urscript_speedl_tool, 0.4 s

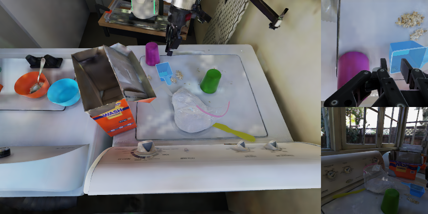R 39 461 510, -21 94 -28, 22 -24 -95, 28. Camera 555, 1 89 46, 100 -1 0

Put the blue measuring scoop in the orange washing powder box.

speedl(in_tool([-0.006, 0.006, 0.053, 0.01, -0.03, -0.01]), a=5)
rq_move(175)
